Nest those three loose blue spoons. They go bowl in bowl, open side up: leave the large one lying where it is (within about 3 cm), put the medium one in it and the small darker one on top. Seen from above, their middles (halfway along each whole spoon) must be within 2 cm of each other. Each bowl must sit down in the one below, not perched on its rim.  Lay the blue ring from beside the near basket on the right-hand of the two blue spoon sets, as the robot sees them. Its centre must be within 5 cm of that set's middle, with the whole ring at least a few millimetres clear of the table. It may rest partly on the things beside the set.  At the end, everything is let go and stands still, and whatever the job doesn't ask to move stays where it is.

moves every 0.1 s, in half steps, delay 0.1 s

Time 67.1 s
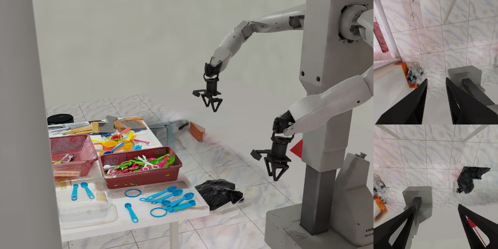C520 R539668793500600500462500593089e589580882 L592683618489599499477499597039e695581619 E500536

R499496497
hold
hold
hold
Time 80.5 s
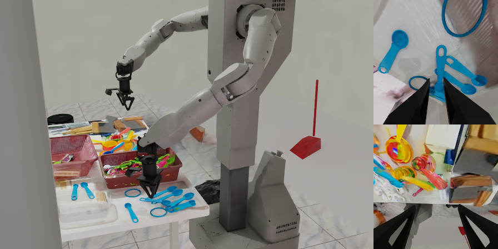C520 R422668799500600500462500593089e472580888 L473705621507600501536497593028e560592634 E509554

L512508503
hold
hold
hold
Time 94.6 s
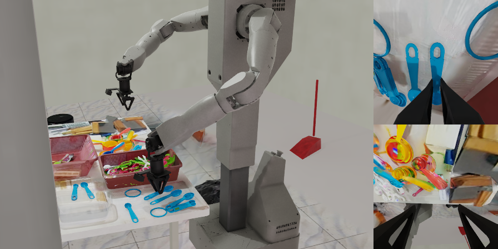C520 R422668799500600500462500593089e472580888 L478711639507599492439511579014e567600636 E509554

L500478500
L500472496
L502470492
L501470494
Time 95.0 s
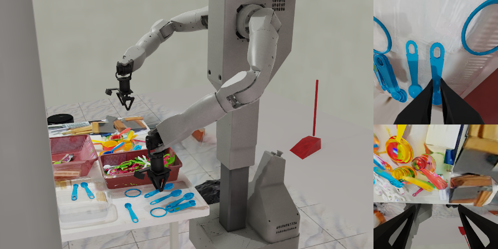C520 R422668799500600500462500593089e472580888 L479709641507599492440511579014e567599636 E509554

L500480496
L499488497
L501494498
L501494498
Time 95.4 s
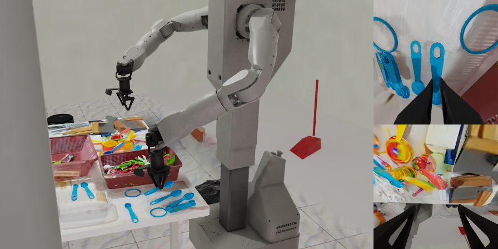C520 R422668799500600500462500593089e472580888 L479706640507599492440511579014e568598635 E509554

L502494497
L499494497
L500496496
L499496497
L501496498
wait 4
L513494487503502502500
L524492472502504504500
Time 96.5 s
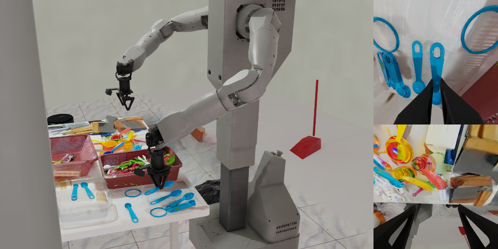C520 R422668799500600500462500593089e472580888 L479706640507599493440510579014e569597634 E509554

L526494469
L526496469500502500500
L521498477
L518498478502502501500
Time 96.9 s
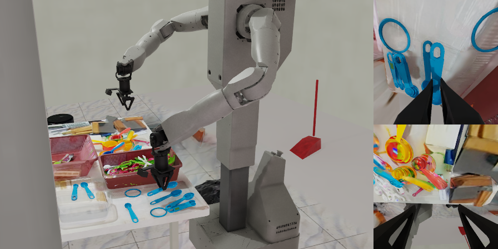C520 R422668799500600500462500593089e472580888 L483704635505600494441508580014e573595632 E509554

L516498482
L515500486
L512506488502502501500
L508510495
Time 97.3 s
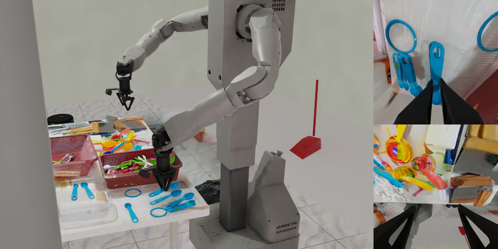C520 R422668799500600500462500593089e472580888 L484704632504600495441506581014e575594631 E509554

L510512492
L513516489
L510512492
L507506497
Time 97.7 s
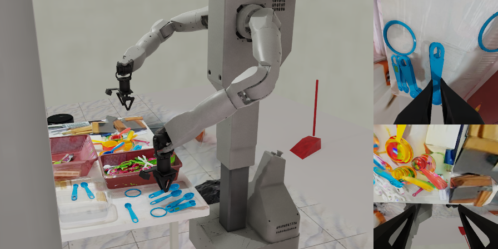C520 R422668799500600500462500593089e472580888 L485705631502600496442505581014e576594631 E509554

L504504500
L503502499
hold
hold
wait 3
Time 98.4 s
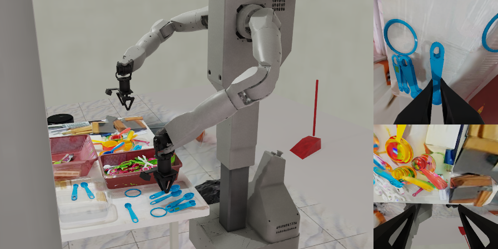C520 R422668799500600500462500593089e472580888 L485706631503600496442505581014e576594631 E509554

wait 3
L502504501
L504510500
L505512499
L503512499
L498512503
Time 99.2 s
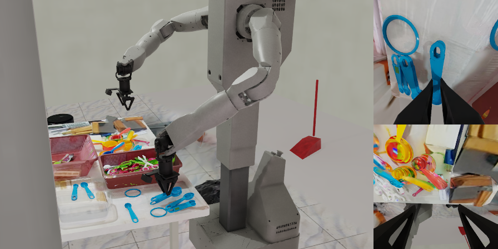C520 R422668799500600500462500593089e472580888 L487708630503600496442506581014e576595631 E509554

L495506504502502501514
L497502505502502501512
L499498502500500500508
hold
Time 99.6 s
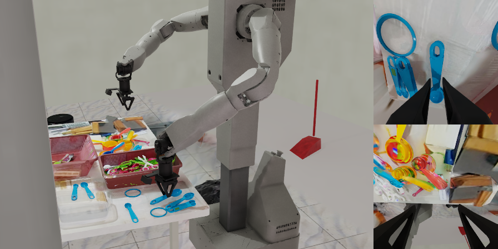C520 R422668799500600500462500593089e472580888 L487709630503600496443505582025e576596632 E509554

hold
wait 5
L493466500
L488436500
L460446508502512504506
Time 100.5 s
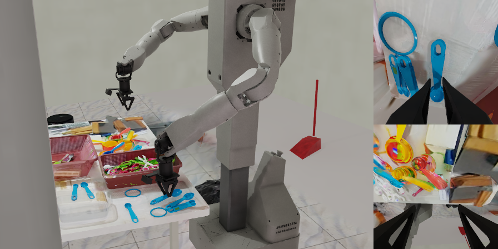C520 R422668799500600500462500593089e472580888 L487708631505600496443506582025e575595632 E509554

L429460494500520507506
L424478494500522507500
L419486514503522507506
L419488514501522505505
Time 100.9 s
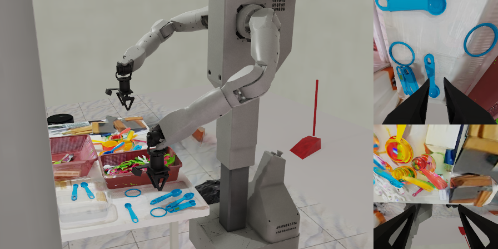C520 R422668799500600500462500593089e472580888 L476701630500600497453503588031e570594632 E509554

L418490509501522505500
L447490506501514503500
L454494503501512503505e456486511
L453500504502514504505e452488513
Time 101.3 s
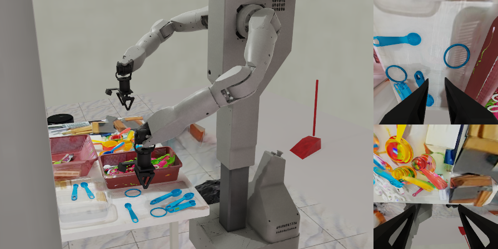C520 R422668799500600500462500593089e472580888 L462701634496600500466499594035e559595636 E509554

L450496491498514503500
L445488502500510504500
L459490506501508503500
L478502505
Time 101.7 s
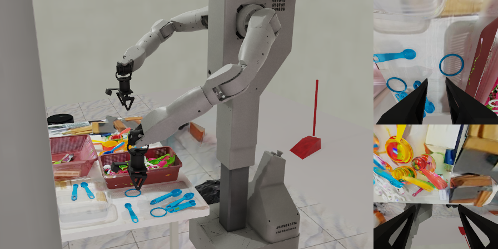C520 R422668799500600500462500593089e472580888 L454701633494600499473499596038e553594638 E509554

L494512499
L499516497
L502516497
L501516498
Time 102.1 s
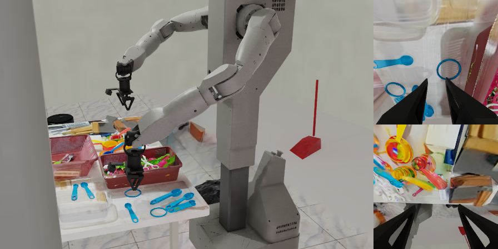C520 R422668799500600500462500593089e472580888 L452702633494600499474499597038e550595640 E509554

L496514502500502500500
L495512501
L497506501
hold
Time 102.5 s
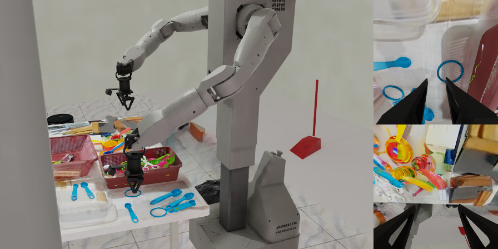C520 R422668799500600500462500593089e472580888 L452705633495600499475500597038e548596641 E509554

hold
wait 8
L500504500
L500508500
L501510498
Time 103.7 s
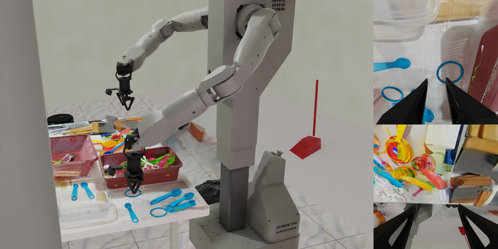C520 R422668799500600500462500593089e472580888 L452706633494600499475499597038e548596642 E509554

L498512503
L497514505
L498512503
L499510502
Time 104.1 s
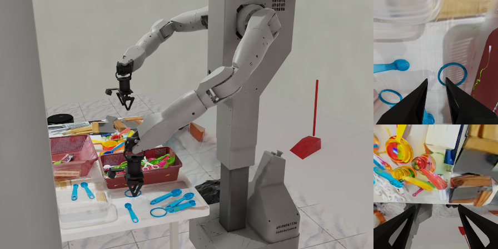C520 R422668799500600500462500593089e472580888 L452709632494600499475500597038e547597643 E509554

L499512502
L499508502e502512508
L498506503e503512507
L503510507
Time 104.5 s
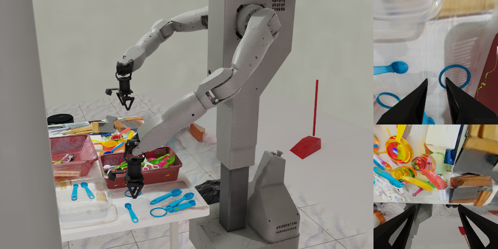C520 R422668799500600500462500593089e472580888 L452711632494600498475500597038e547599644 E509554

L505510503
L501506503
L500506504
L498506503
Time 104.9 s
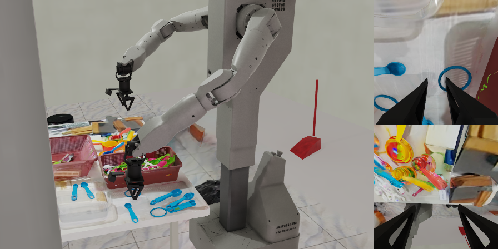C520 R422668799500600500462500593089e472580888 L452712632494600499475500597038e546600645 E509554

L500508504
L499508502
L500500500
hold
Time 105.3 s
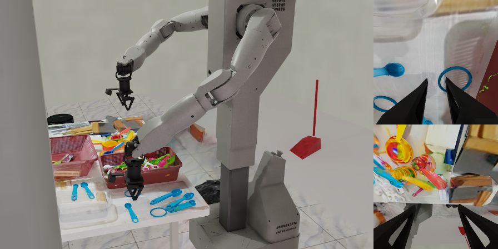C520 R422668799500600500462500593089e472580888 L452713632495600500475499597038e546601646 E509554

hold
hold
L499502502500500500462
L499502502500500500462
L500500504502500501475
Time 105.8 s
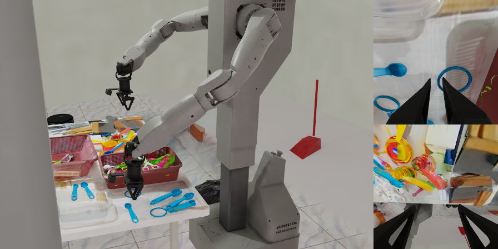C520 R422668799500600500462500593089e472580888 L452713631495600498475501597015e546601646 E509554

L501500510504500500495
L500500507
L500500507
L500500507
